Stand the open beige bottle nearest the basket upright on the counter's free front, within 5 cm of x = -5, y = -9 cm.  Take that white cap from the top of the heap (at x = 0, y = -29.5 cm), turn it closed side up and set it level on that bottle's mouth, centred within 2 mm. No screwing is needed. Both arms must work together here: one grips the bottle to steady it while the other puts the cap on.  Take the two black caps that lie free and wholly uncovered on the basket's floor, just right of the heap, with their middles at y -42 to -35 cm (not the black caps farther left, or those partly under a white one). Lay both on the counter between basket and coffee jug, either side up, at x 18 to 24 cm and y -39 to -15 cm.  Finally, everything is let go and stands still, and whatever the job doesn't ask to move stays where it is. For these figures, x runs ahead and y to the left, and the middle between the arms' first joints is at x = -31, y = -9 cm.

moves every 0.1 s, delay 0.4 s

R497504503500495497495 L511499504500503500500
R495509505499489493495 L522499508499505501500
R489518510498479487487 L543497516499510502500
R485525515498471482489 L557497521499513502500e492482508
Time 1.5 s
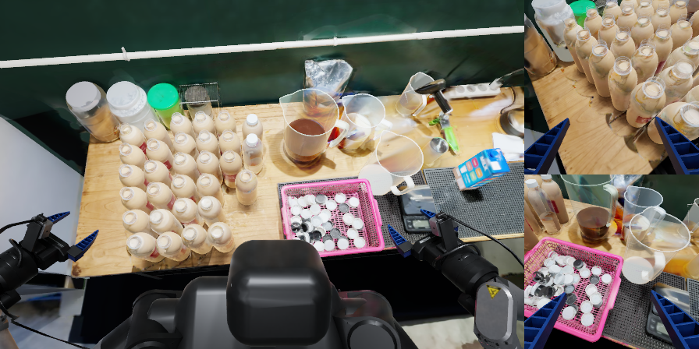C567 R601717306468558575591497541102e603683194 L373722305540558571587501451102e386694207

R483528517498467480483 L563497523498515502500e489478514
R483528517498466479488 L563500520497515502500
R482528517498466479483 L563497521498515503500
R482529517498466478488 L564496522498516503500
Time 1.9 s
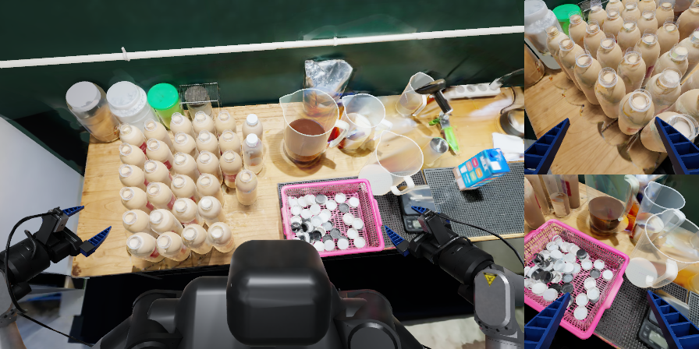C567 R597724310461567563574482565088e610681202 L389720311547559566580502441102e384691209

R483530517497466478486 L564497522498516503500
R483529518497466478491 L564497522498515502500
R484530518497466478491 L562500521499515502500
R484531517497465478495 L560503521499514502500
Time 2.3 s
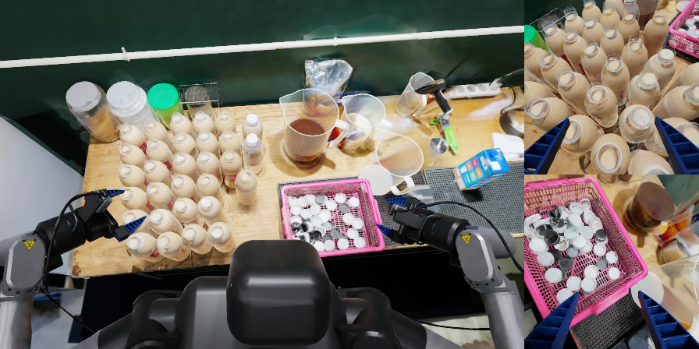C567 R590736317458581540525467591066e620674224 L415719320557564552566502425102e379683220

R485531516497466477494 L557508520498513503487
R486531515497466477500 L554511520498513503487
R487533513497467478494 L551513520498512503485
R488534513497469479500 L550515520497511503491
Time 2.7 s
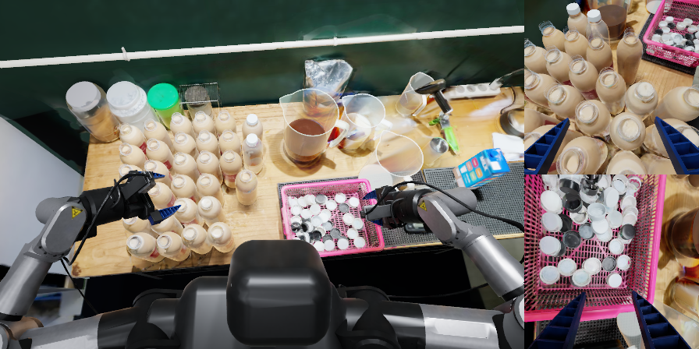C567 R583749325471594520467471590054e619658252 L441719329565566538549502413102e378668241

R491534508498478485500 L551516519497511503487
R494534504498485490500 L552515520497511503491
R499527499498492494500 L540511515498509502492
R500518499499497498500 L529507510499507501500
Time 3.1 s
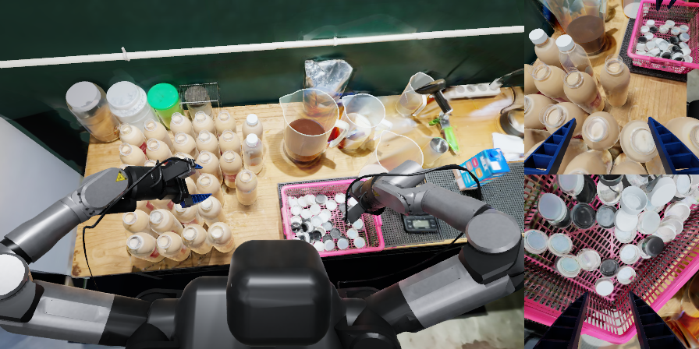C567 R577761332496600509423491564047e604646279 L463722338569568525532502405082e389649266

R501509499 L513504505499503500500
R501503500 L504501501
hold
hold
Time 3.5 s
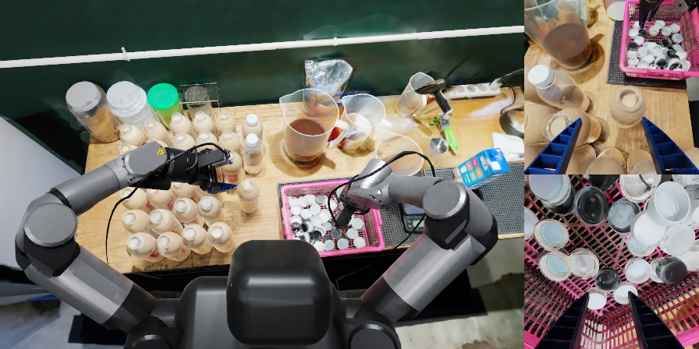C567 R575772333504600508415499552047e594647292 L480727345569571514519501402071e401646283

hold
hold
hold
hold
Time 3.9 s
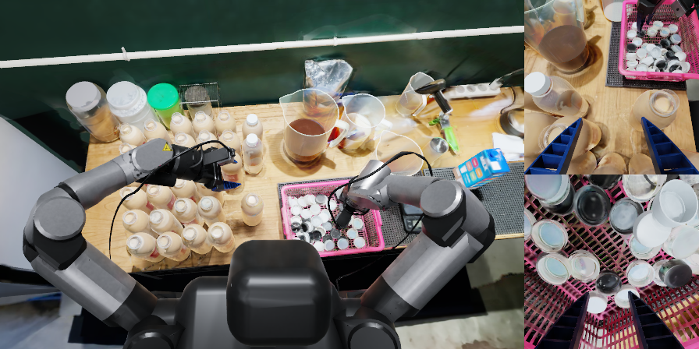C567 R576772333504600507415500552047e594648292 L481727345569571513519500402070e403647286

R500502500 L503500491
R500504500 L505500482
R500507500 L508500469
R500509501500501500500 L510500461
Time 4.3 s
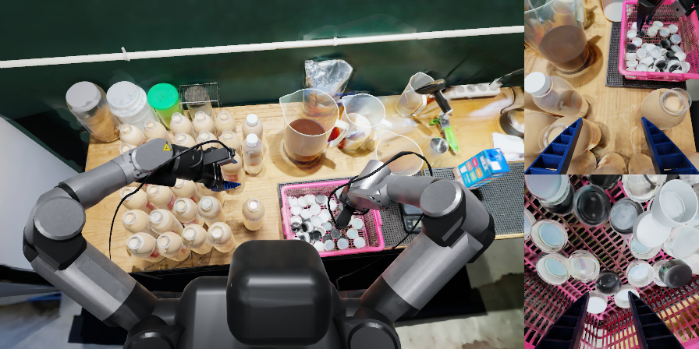C567 R576773333504600507415500552047e593649293 L481727345570571513519500402070e403646285

R500510500 L512500458
R500510501 L511500460
R500509500 L513505474
R500508500 L515510487
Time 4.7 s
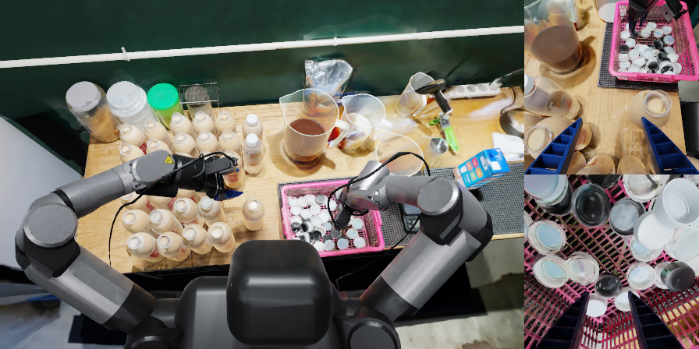C567 R576775333504600507415500553047e593650294 L484728333570571513519499402070e401644281

R500507500 L515514496500500501489
R501507500 L515515499499500500489
R500505501 L512512500500500500489
R500503500 L508510501500500500494
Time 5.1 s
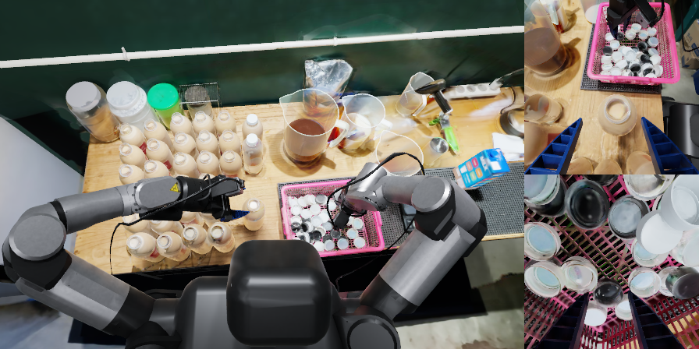C567 R575779333504600507415500553047e592652296 L489729323570570514519501402070e400642278

L504505499
L501502500
R500500500500501500460 L501500500500500500460
R500500500500501500460 L501500500500500500460
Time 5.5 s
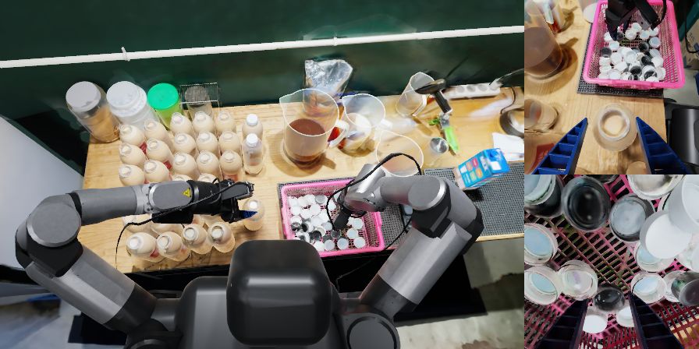C567 R576781333504600507415500553047e591653297 L494734323570570514519500402055e403643283

R500500500500500500465 L500501500500500500460
R500500500500500500465 L500501500500500500469
R500500500500500500465 L500501500500500500469
L500501500500500501469
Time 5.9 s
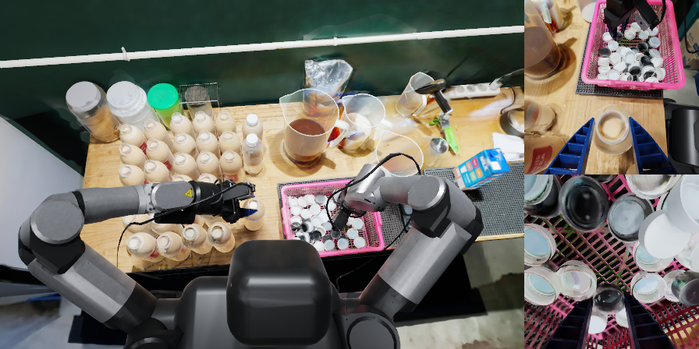C567 R576781333504600507416500553036e591653297 L495734323570570513519500402032e404644284

hold
hold
hold
hold
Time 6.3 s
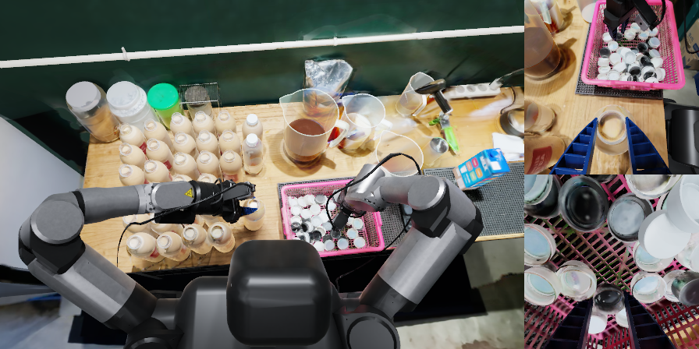C567 R576781333504600507416500553036e591653297 L495734323570570513519500402032e404643284

R500493501 L500499500
R500486502 L500498500
R499467506 L501494499
R498453508 L502490498500501499490
R494446516502497500490 L504487493501504499490
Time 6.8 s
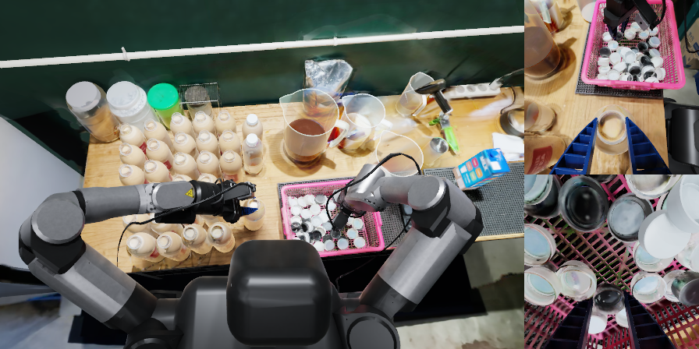C567 R576780333505600507415500553036e592652295 L495734323569571513519500402032e404643284

R492445521503494500490 L504485491502506499490
R488463535504484501490 L505488482502508499490
R486481547504474500490 L505491476501509499490
R486494550504470499490 L505494471501509499490
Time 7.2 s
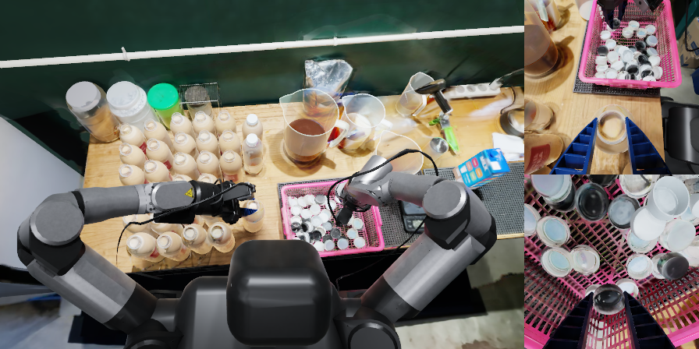C567 R576764335505600506414501552036e594647291 L494733321569571511517499402032e404642283

R485499551504468500490 L506495470502507499490
R488513543503475500490 L505497474501506499490
R492524535502483500490 L504499478501505499490
R496540521500491500490 L503501488502503499490
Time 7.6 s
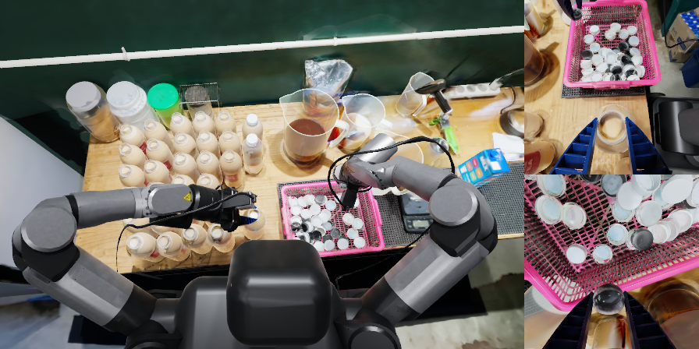C567 R570754352502599513402500518036e593647292 L495731311570571503505499400032e403641280

R500550514 L503502494
R501551507 L502503500
R501545507 L501504500
R500532505 L501504500
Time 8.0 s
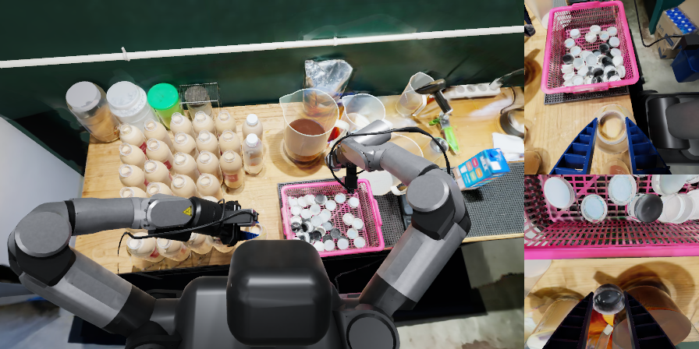C567 R566762367498599516401500490036e587658300 L497732301570571498498499400032e402641279

R500522503 L502503501
R500513503 L502501501
R500509502 L501501501
R500504501
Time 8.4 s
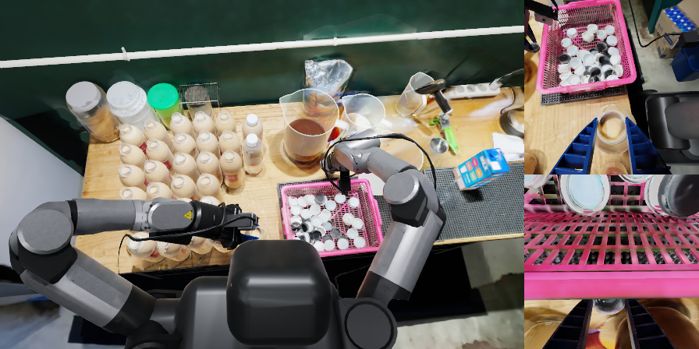C567 R566780370498599515401500490036e583670305 L496734301570571499499500400032e402642280

hold
R499500500501500500514 L500501500500501500539
R499500500501500500512 L500501500500501500539
R500499500500500500509 L500501500500500500532
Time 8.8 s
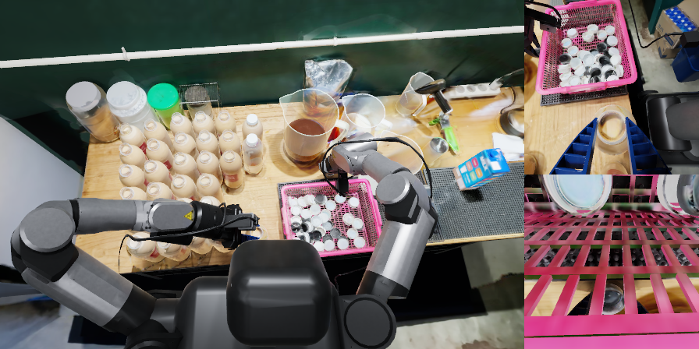C567 R567784370498599515401500490036e582674306 L497734301571571499498500400032e402642281

R502498502 L500501498500501500512
R501498501
hold
hold
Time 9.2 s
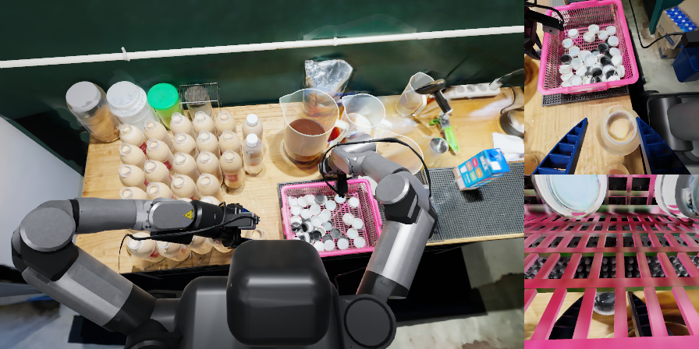C567 R566785370498599516401500490046e582674306 L497735301571571499498500400069e402643281

R501499501
R502499501
hold
hold
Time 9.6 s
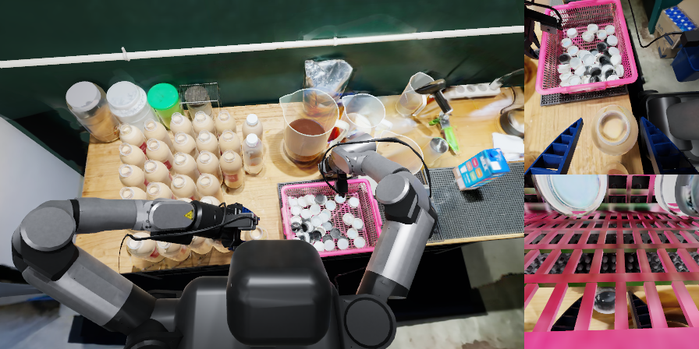C567 R566784371498599516401500490046e582673306 L497735301571571498497500400069e402643281

hold
R501494499 L500500500500500500508
R500489498 L500500500500499500508
R500476497 L500502500500499501517
R500467495 L500505499500500502513
R500456493 L500511499500501504508
R499450490 L500516499500500505500
R499453483500501500500 L500518500500500505500
R499460477500502500500 L499518498500500506500
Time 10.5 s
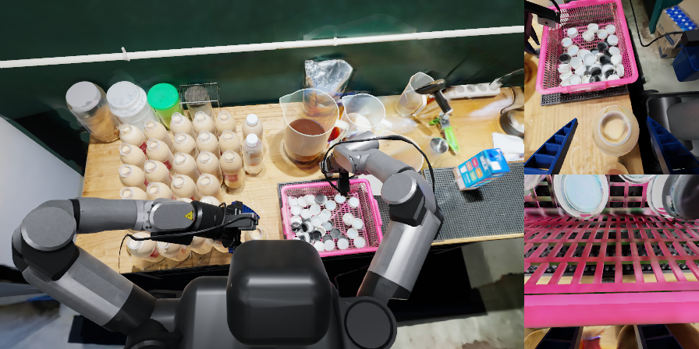C567 R567776369498599516400499490046e585667304 L497736301570571499498500400089e403642282

R499477462498504499500 L499518499500500506500
R498489452497507500500 L499516498500500505500
R498498445496507500500 L499511500500500504500
R499500445496507500500 L499506499
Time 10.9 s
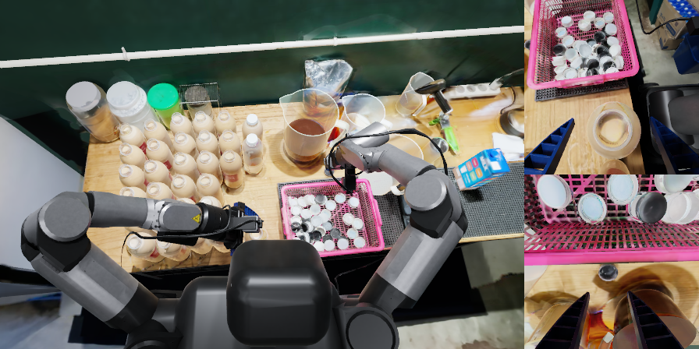C567 R567758362498599515400500493046e591655297 L497743301565576499498500400090e409641286

R498508447497505500500 L500502501
R499514450498503500500
R498521452e515506488
R498526455e513510492
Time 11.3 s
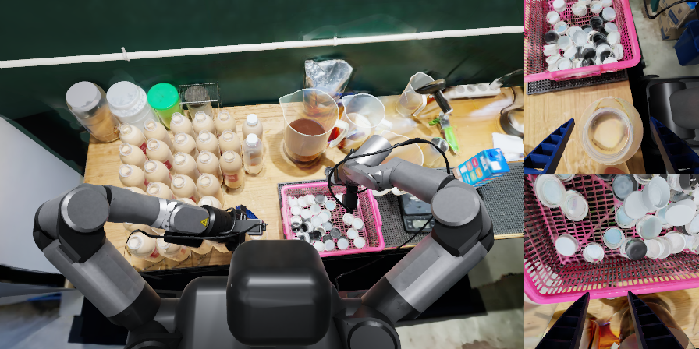C567 R566756341500599510400500505046e597648289 L497747300560580498497500400090e415640289

R497528455 L500501500500499500492
R498528455 L500500500500499500492
R499521465 L499500499499500500493
R499514474
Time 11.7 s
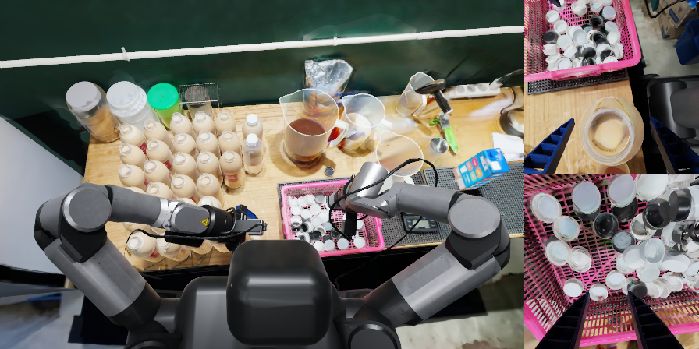C567 R566764323501599510400500508046e603648284 L497747300560580498497500400090e415640289

R499507488
R499503494
hold
hold
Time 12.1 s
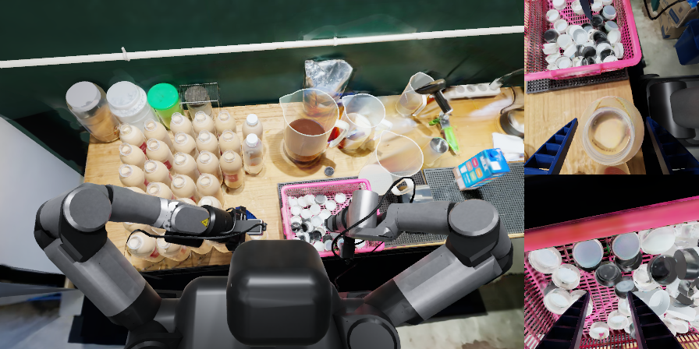C567 R566772311501600509400500508046e605651283 L497747301560580499498500400081e415640289

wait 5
R500505500500501500500
R501511500500503500500
R501515501
R501517501500502500500
R501514501
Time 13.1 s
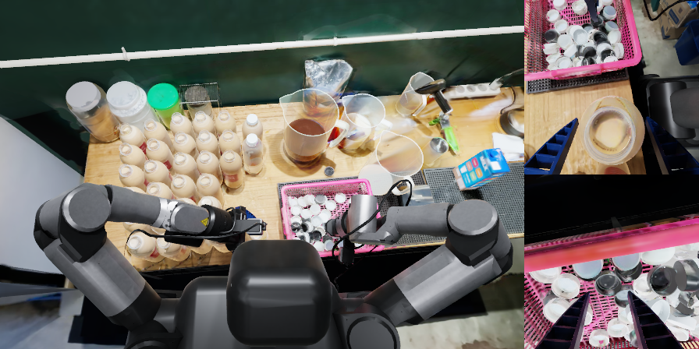C567 R565773309501600509400500508046e605653284 L497747301560580498498500400081e415640289

R501510500
R500505501
hold
R500500502500500500460 L500500500500500500460
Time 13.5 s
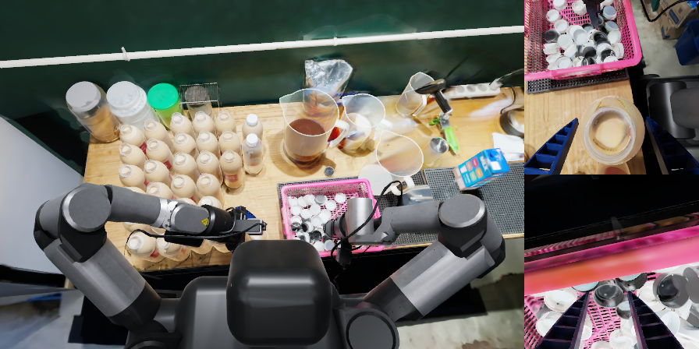C567 R566779309501600509401500511046e604656287 L497747301560580498498500400081e415640289

R500499502501500500460 L500500500500500500460
R500499502501500500465 L500500500501500500460
R500499501500500500465 L501500500500500500460
R501500501500500500465 L500500500500500500460
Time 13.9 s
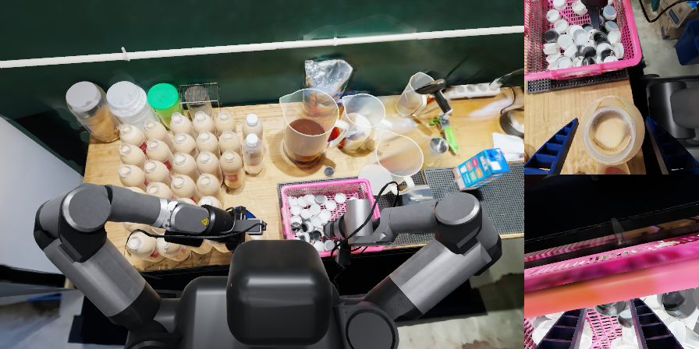C567 R566781309501600508401500511036e603657288 L497747300560580498498500400071e415640289

R501499502
R501499502
R501499502
R500500502
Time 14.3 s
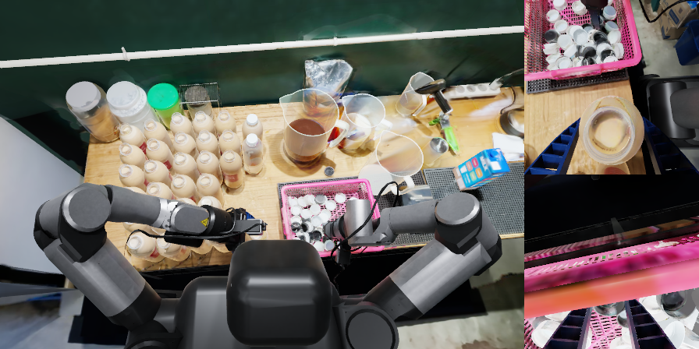C567 R566781308501600508401500511036e604657287 L497747300560580498498500400070e415640289

R500500502
R501499502
R501499502
R501499502
R501499502
R500499502
R500499502
R500499502
R500499502
R500493503
R501486503
R499474511
R496466518
R492463538
R489463551
R487464559
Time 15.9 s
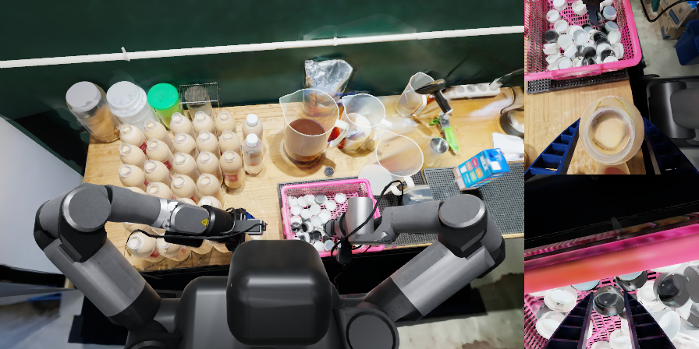C567 R566775309501600507401500511035e603653286 L497747300561580499498500400070e415640289

R486466559503499499490
R485476561504495499490
R483486563505491500490
R484497561505490500490
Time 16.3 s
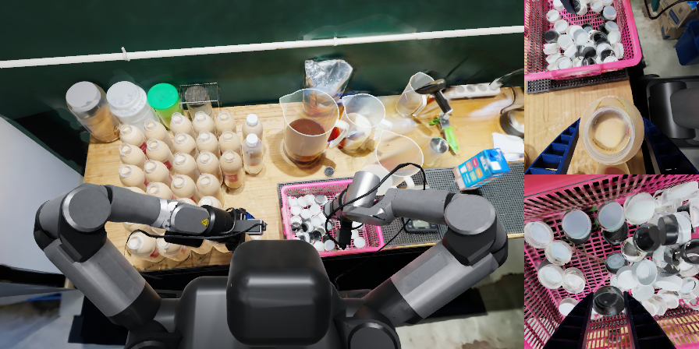C567 R562761326500600507401500511035e599647287 L497747300561580499498500400070e415640289

R485502559506489500490
R488517546504492500490
R492529534503495500490
R497544519
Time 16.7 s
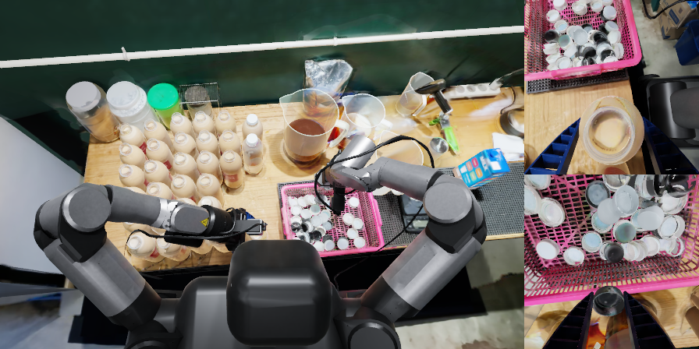C567 R555754351500599514400500499035e590649295 L497747300561580499498500400070e415640289

R500551512
R501549506
R502542505e494536508
R501530504e498529504
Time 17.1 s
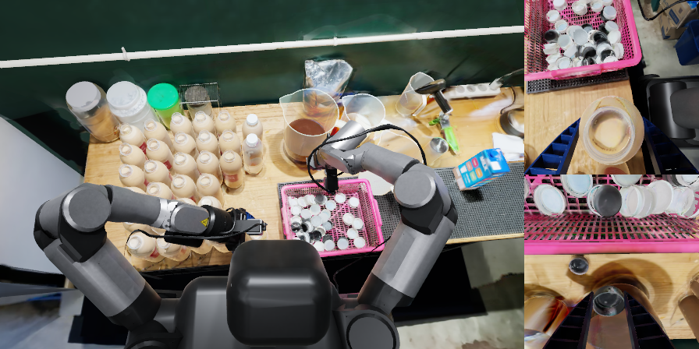C567 R551764367498598519401500490035e582658303 L497747300561580499498500400070e415640289

R500522501
R499514501
R500509501
R499505500
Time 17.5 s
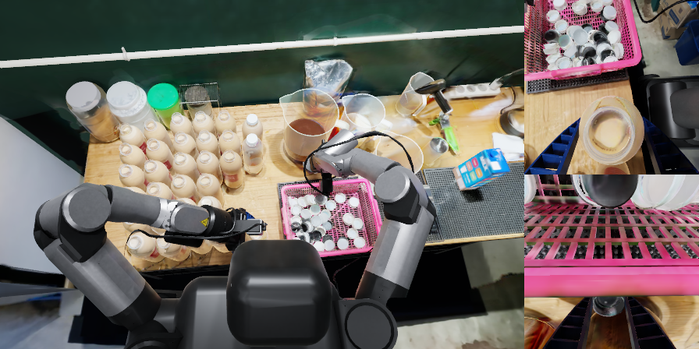C567 R552780370498598519401500490035e578670307 L497747300561580499498500400070e415640289

R499502499
R499501499500500500514
R500501499500500500512
R500501500500500500509
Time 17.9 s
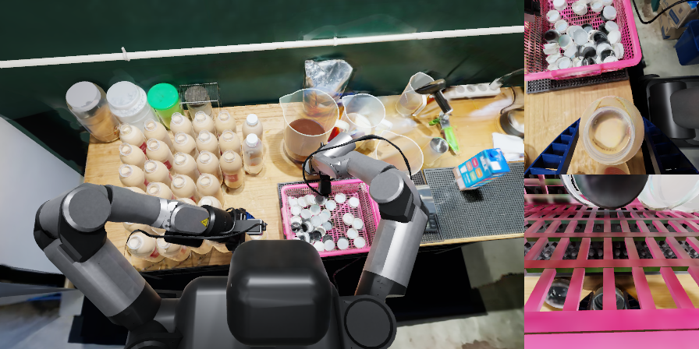C567 R552784370498598519401500490035e578674308 L497747300561580499498500400070e415640289

hold
hold
hold
hold
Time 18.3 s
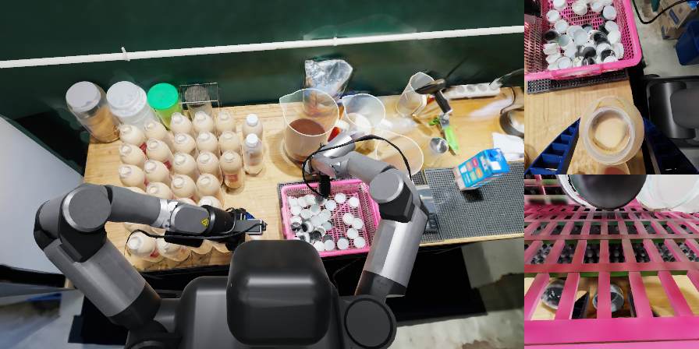C567 R552784370498598519400500490046e578674308 L497747300561580499498500400070e415640289

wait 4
R500494498
R500487497
R501470495
R502457493
R501445490500500501500
R500441486499501501500
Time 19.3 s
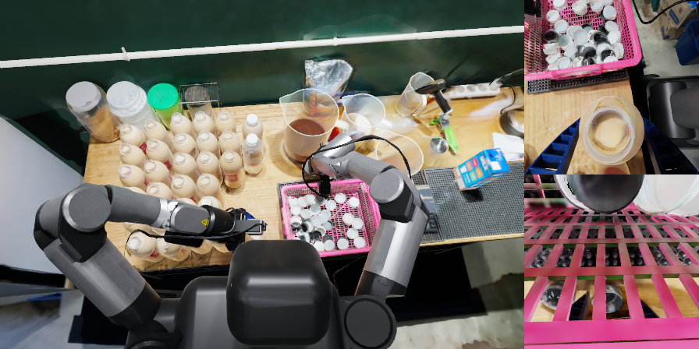C567 R551782369498598518400500490046e579671307 L497747300561580499498500400070e415640289

R499450473496508506500
R499462461493515511500e533481473
R503479452488522515500e538493471
R501489449486526519500
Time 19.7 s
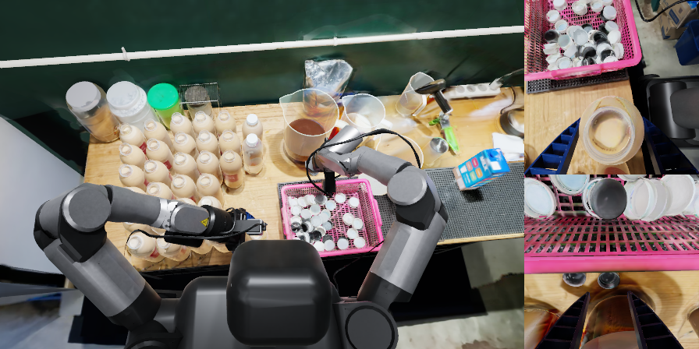C567 R552763364498599517400499491046e586661302 L497747300561580499498500400070e415640289

R504501452483530520500
R503507459482532522500
R503510462481533522500
R504511461480534522500
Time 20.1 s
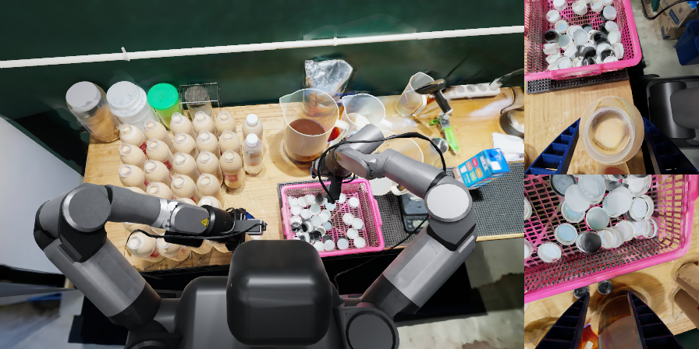C567 R551752346480598504405479523046e598655292 L497747300561580499498500400070e415640289

R504513464482532522500
R505515466482531521500
R504523474484526517500
R504529482487521513500
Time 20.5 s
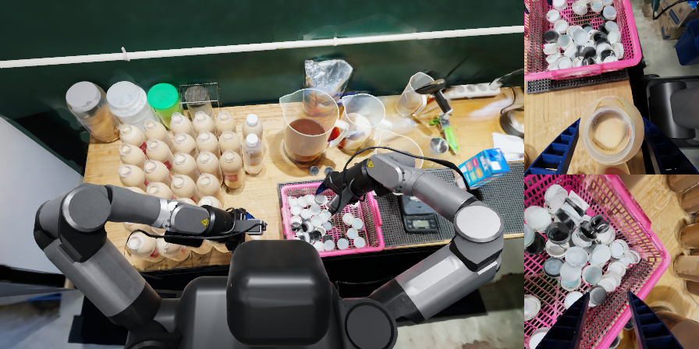C567 R551755330448585496438465570046e610660280 L497747300561580499498500400070e415640289

R503525490491515509500
R502519493494509505500
R501509497497504502500
R500503499
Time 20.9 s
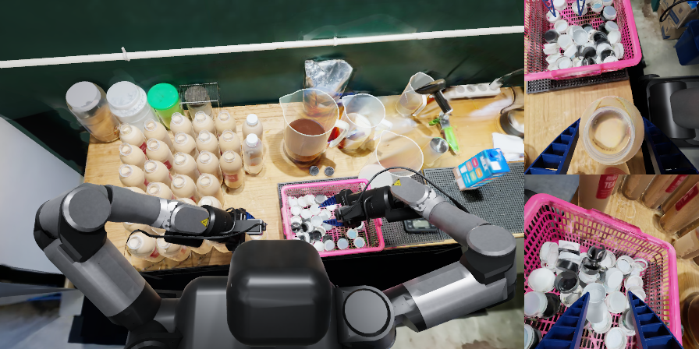C567 R551762321427568504479472594046e616665272 L497747300561580499498500400070e415640289

hold
hold
hold
hold
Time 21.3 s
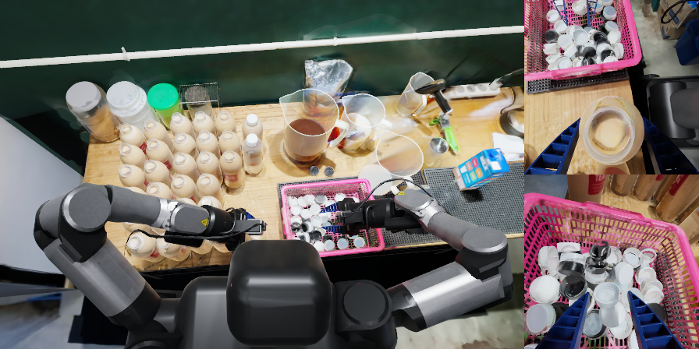C567 R552767319424565507488476596046e617670272 L497747300561580499498500400070e415640289

R498503501501500501500
R497507501502499502500
R495512500503498503500
R493515500503498503500
R493515499
R494513499
R496509500
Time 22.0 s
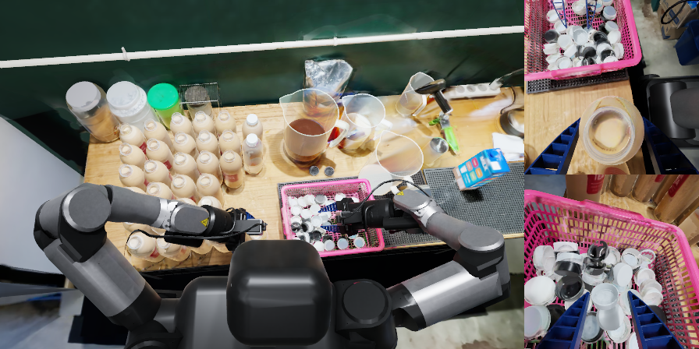C567 R551769320422563508487472595046e616672273 L497747300561580499498500400070e415640289

R497507500
R499505500
R501504498
R502504498500500499495
